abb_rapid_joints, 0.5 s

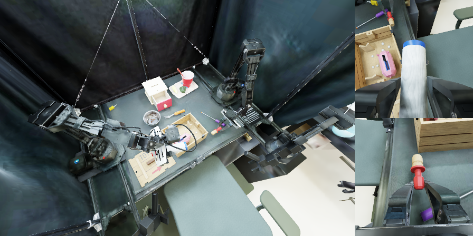R joints 70 3 55 -81 46 137, -223 -230 40, -2 75 -66, 100 2 0, 20. L joints -47 -10 11 21 58 -39, -253 140 260, -15 -56 -82, -97 26 1, 39. Camera -434 216 837, 45 -26 -85, -50 -87 0
T_ROB_R: MoveAbsJ [69.8,2.7,55.4,-81.0,45.6,137.2], vmax, fine, tool0;
T_ROB_R: g_MoveTo 19.6;
T_ROB_L: MoveAbsJ [-46.7,-9.7,10.6,20.8,58.4,-38.5], vmax, fine, tool0;
T_ROB_L: g_MoveTo 39.3;

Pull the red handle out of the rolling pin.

T_ROB_R: MoveAbsJ [70.4,6.9,55.7,-85.8,45.1,143.0], vmax, fine, tool0;
T_ROB_R: g_MoveTo 0.0;
T_ROB_L: g_MoveTo 0.0;
